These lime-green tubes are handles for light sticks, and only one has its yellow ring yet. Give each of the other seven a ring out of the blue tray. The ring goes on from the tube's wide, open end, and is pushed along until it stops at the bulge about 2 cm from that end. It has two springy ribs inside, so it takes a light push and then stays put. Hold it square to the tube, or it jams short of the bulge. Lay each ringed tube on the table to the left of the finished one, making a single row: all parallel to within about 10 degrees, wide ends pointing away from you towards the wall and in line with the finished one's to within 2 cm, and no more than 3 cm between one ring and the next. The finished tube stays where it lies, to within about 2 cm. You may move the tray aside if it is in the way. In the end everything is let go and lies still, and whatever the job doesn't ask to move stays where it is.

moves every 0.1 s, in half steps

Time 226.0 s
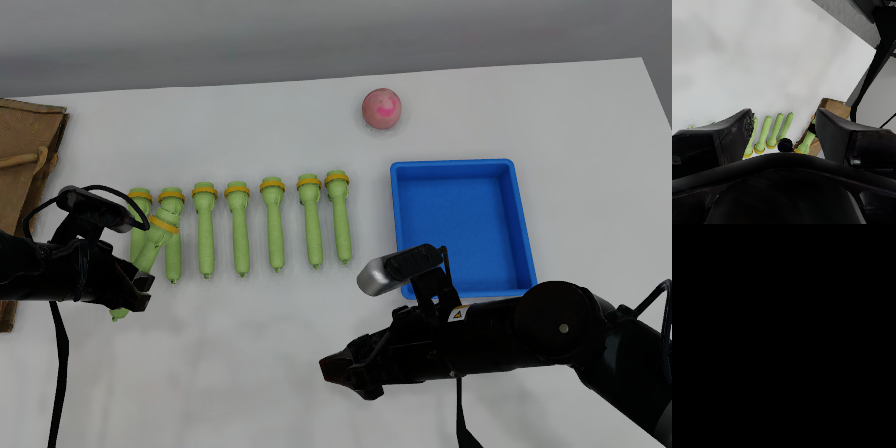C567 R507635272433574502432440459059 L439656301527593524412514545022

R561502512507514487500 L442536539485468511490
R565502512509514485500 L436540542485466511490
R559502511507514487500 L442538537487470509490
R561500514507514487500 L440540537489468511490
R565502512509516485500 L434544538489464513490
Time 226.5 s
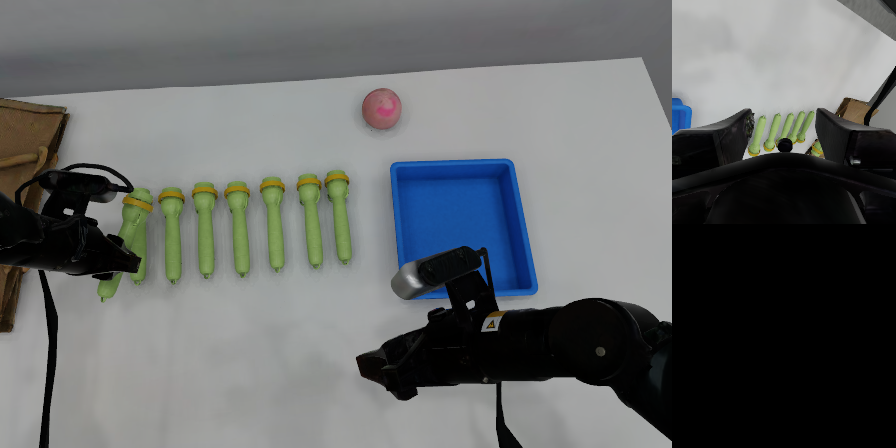C567 R517636273441581509424449461059 L430662309517596521404512524022

R557500511507514487500 L443538533491468511490
R561500512509514487500 L437540532491468511490
R565500514509516485500 L433544534491466513490
R557498511509516489500 L441540529493470511490
R559498513509516489500 L442550525493470511490
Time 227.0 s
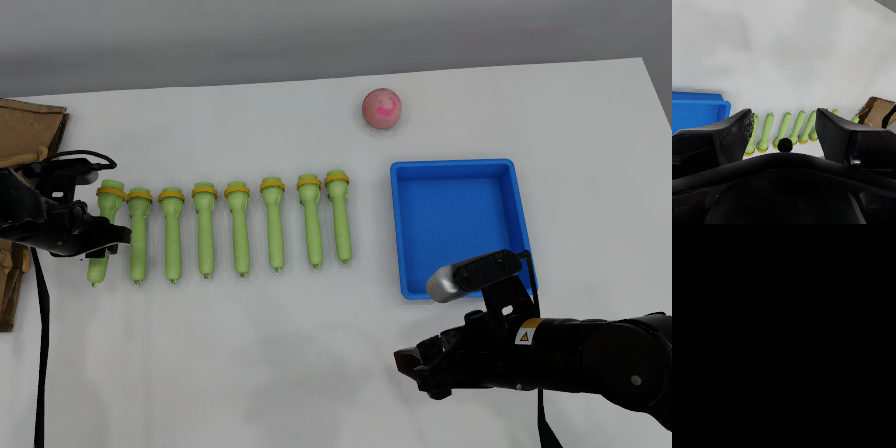C567 R528637274451585517416459464059 L420670316507598517400507501022

R563498514511516487500 L440560525495470512490
R557496513511516489500 L446558523497474512490
R563496512511516487500 L458560516499482510490
R571496512513520485500 L469560513501490508490
R579496513516520483500 L479554512503496506490
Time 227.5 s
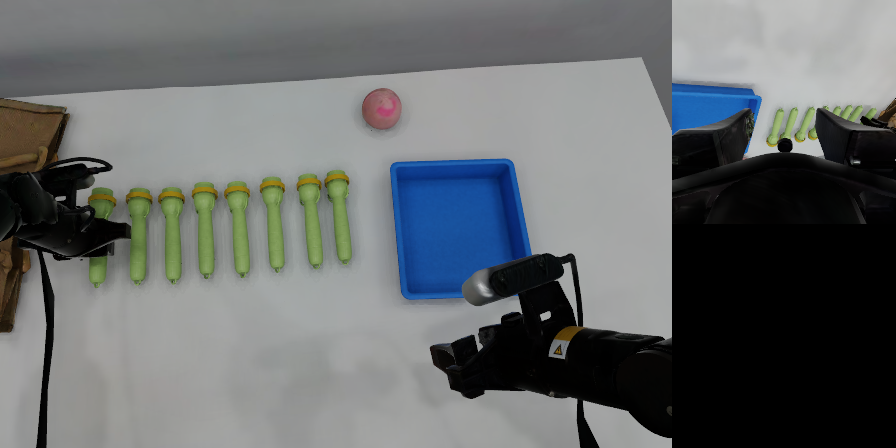C567 R538638276461588526410470468059 L414681318501599513401502488022

R583496513518522484500 L481546508504498504490
R583494513518522484500 L483528509506498505490
R581492513518522484500 L483514509506498505490
R579490513519522486500 L485508507504498504514
R579488513519522486500 L486510503502500504514
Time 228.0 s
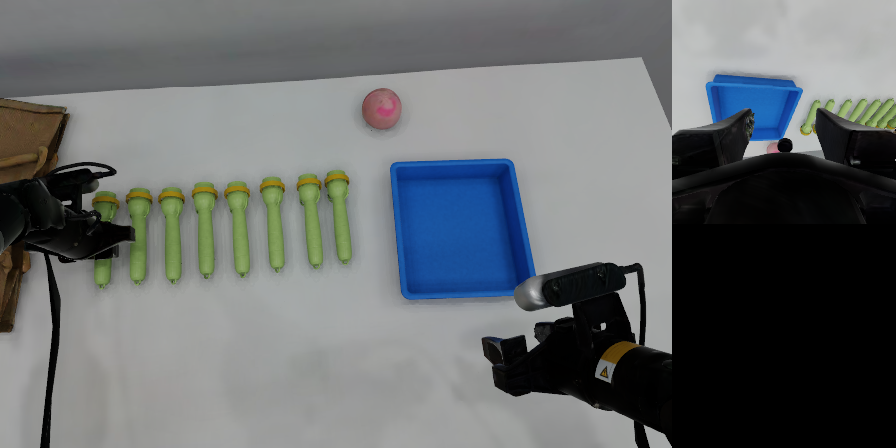C567 R553637277476589539404484476059 L414684319500599514401502487029

R577488511519522486500 L486484501502500504511
R578486509519522486500 L486458499
R568486508519520488500 L493434491504500504526
R560486507517516489500 L497416486508500505526
R552486507517514491500 L502414480509500507513
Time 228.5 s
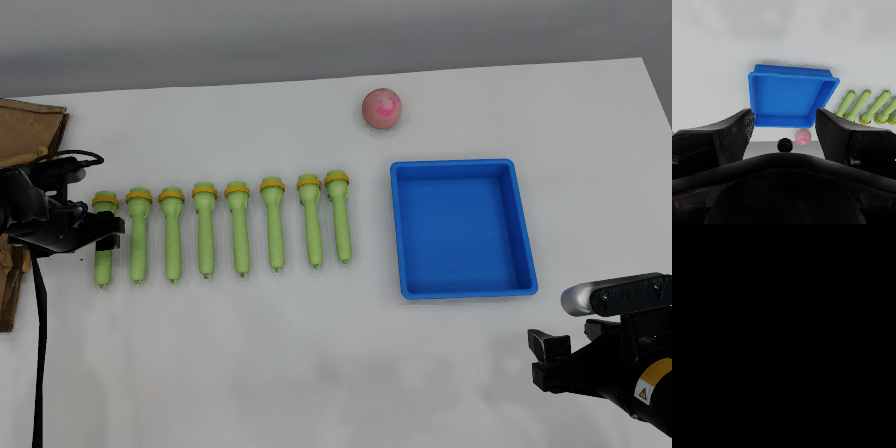C567 R565636278489586550401496484059 L414673318499599517401502486059

R538490505512512495500 L504446482505502507500
R534490503510512497500 L508452475505502507500
R534490503510512497500 L513448465506502505500
R536488503512512497500 L516436459509500507500
R530490503510510497500 L510452473507500507500
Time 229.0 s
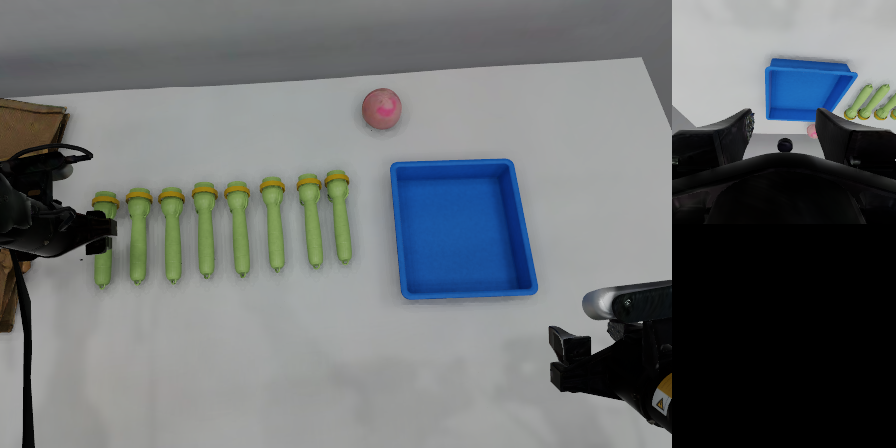C567 R570635279494583555401500489059 L417660313497598522401500487060

R520492502508508499500 L511456471509500507500
R514494501506506501500 L514454461512500505500
R512494501504504500500 L518444451514500505500
R510494503504504502500 L511458471514502505500
R510494503504504502500 L511460469516502505500
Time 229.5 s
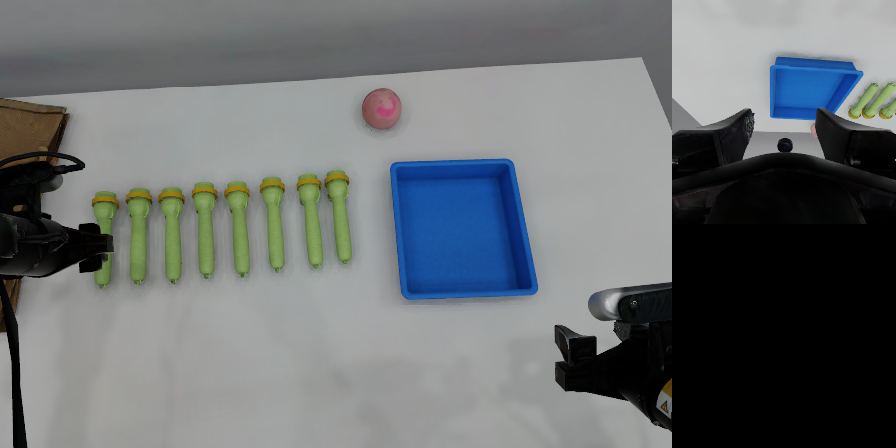C567 R571635279495583556401501490059 L422649305496596528401500487060

R508494501504504502500 L512458457516502505500
R508494501504504502500 L517452445518500506500
R508494501504504502500 L511464463516500505500
R508494501504504502500 L510470461516500505500
R508494501504504502500 L512470451518502506500
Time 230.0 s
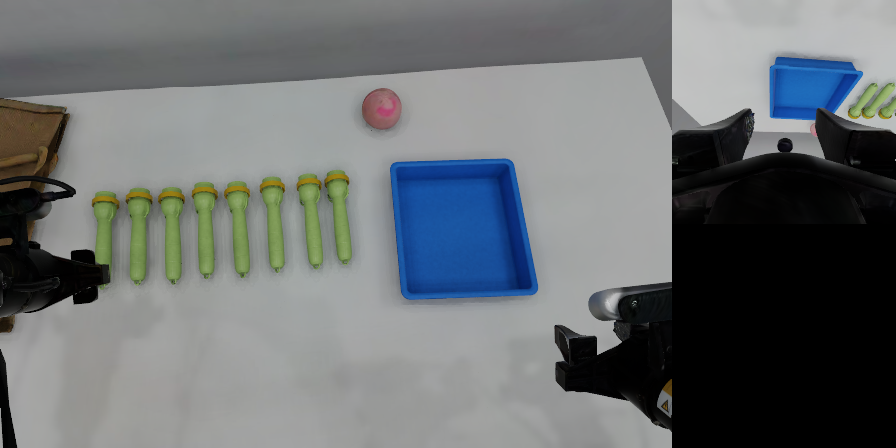C567 R571635279495583556401501490059 L426641295495593536401499487060

R508494501504506502500 L516466437520502506500
R510494501504506500500 L510476457516502503500
R508494501504504502500 L508482455518502504500
R508494501504504500500 L509486445520502504500
R508494501 L512486439520502502500
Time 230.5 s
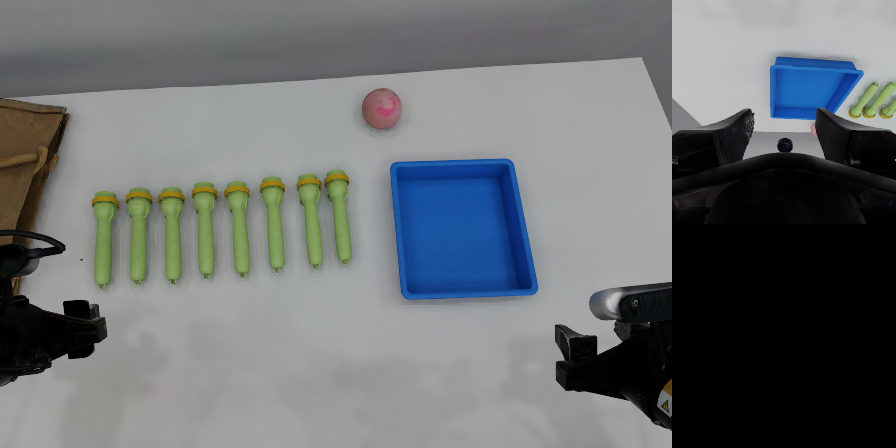C567 R571635279495583556400501490059 L429635282494589545401500488060

R508494501504504502500 L508488453516502501500
R508494501 L505494462516502501500
R508494501 L505500468514502503500
R508494501504504502500 L503502472514502503500
R508494501504504502500 L502502478512502503500
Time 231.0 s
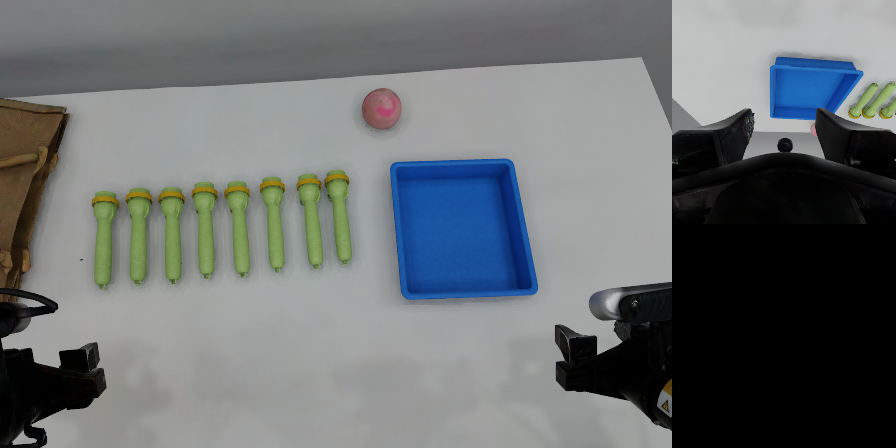C567 R571635279495583556401501490059 L431634272495585552401501488060

R508494501504504502500 L500502482512502501500
R508494501504504500500 L499502486510502501500
R508494501504504500500 L501502490510502503500
R508494501504504502500 L501502490508500503500
R508494501504504502500 L501502490508500501500
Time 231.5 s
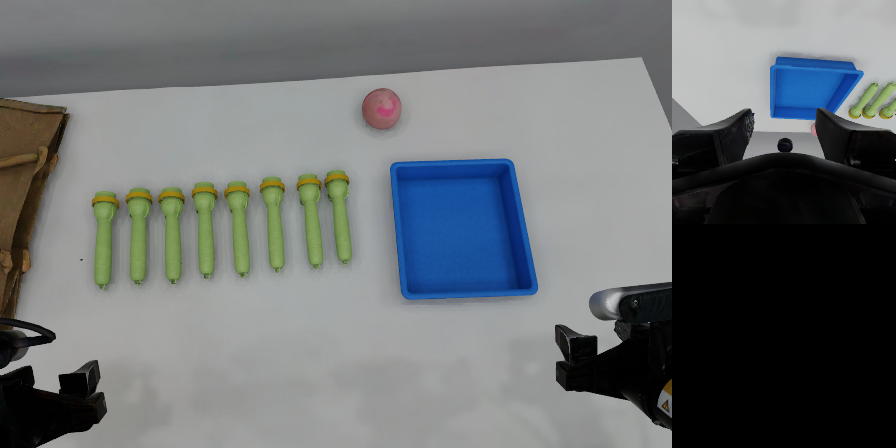C567 R571635279495583556401501490059 L432634268495583555401502489060

R508494501504504502500 L499502492508500503500
R508494501504504502500 L498502498506502503500
R508494501504504502500 L498500504506502503500
R508494501504504502500 L495500506506502503500
R508494501504506502500 L495500506
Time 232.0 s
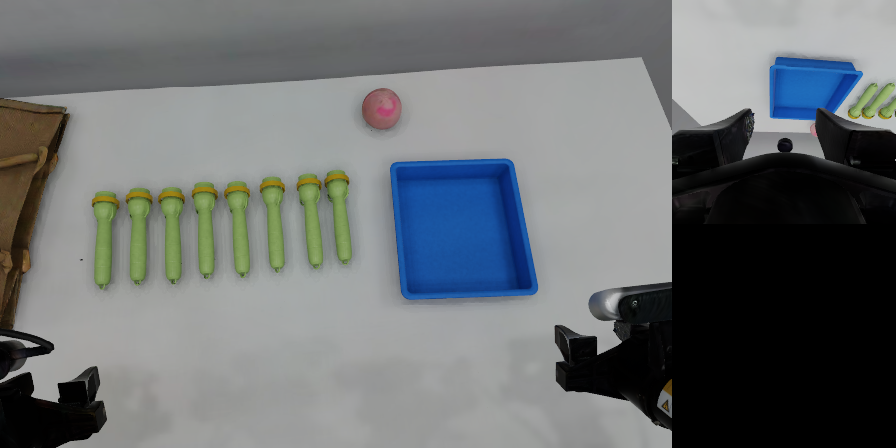C567 R571635279495583556401501490059 L432634267495583556401502489060

R508494501504506500500 L495502506
R508494501504506502500 L497502506
R510494501504504500500 L497502506
R508494501 L495500506
R506494501 L495500506
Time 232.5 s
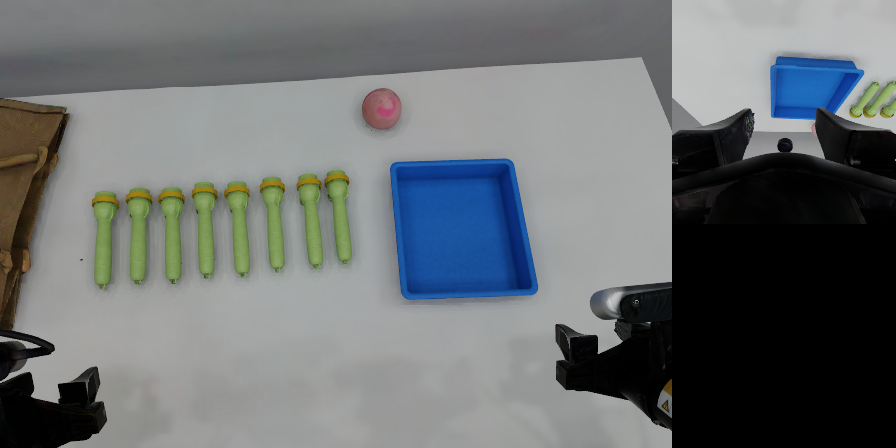C567 R571635279496583556400501491059 L432634267496583556401502489060

R506494501 L495502506
R508494501 L497502506
R508494501 L495502506
R508494501 L495502506
R508494501 L495502506
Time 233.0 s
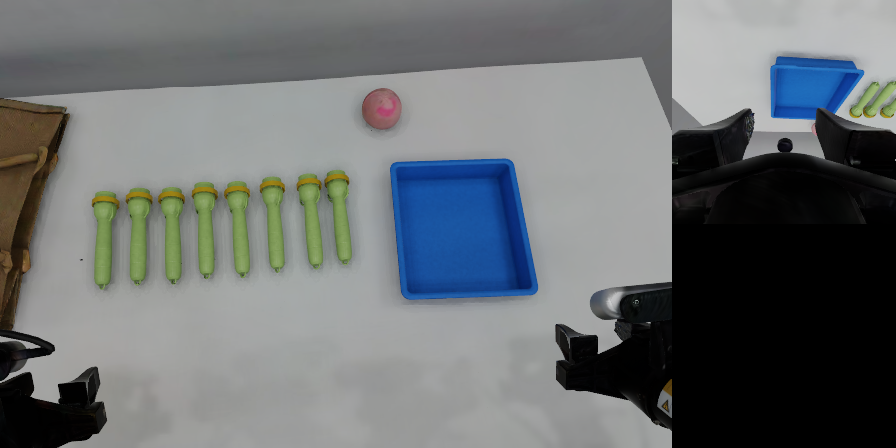C567 R571635279496583556400501491059 L432634267496583556401502489060

R508494501 L497500506
R508494501 L497502506
R508494501 L495502506
R508494501 L495500506
R508494501 L495502506
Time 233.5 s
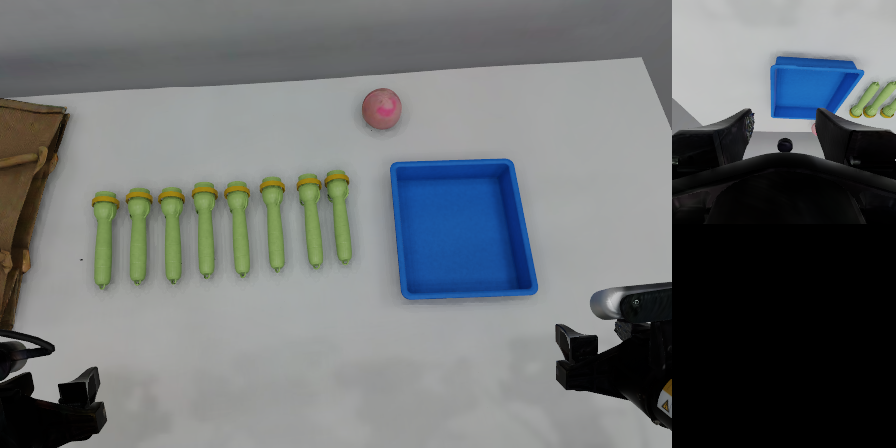C567 R571635279496583556400501491059 L432634267496583556401502489060

R506494501 L497502506
R506494501 L497502506
R508494501 L497500506
R508494501 L495500506
done
